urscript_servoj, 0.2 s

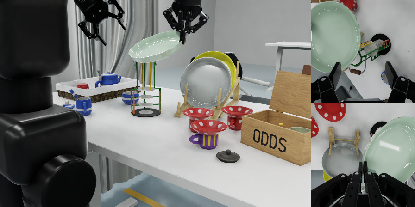R joints 116 -21 -49 83 -31 24 3, 424 -111 257, 27 32 -91, -41 89 19, 5. L joints -114 44 38 -119 -22 8 7, 337 88 262, 33 -50 -80, -53 61 -59, 75. Camera -315 -654 304, 73 64 -26, 66 -75 0
servoj([2.0251, -0.3705, -0.8558, 1.4564, -0.5413, 0.4175, 0.0465]) # right
rq_move(240) # right
servoj([-1.9815, 0.7610, 0.6699, -2.0768, -0.3777, 0.1363, 0.1152]) # left
rq_move(35) # left

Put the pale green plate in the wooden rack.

servoj([2.0815, -0.4819, -0.9193, 1.6897, -0.7620, 0.1366, -0.0082]) # right
rq_move(255) # right
servoj([-1.7858, 0.8745, 0.6925, -2.0902, -0.4170, 0.0810, -0.0977]) # left
rq_move(6) # left
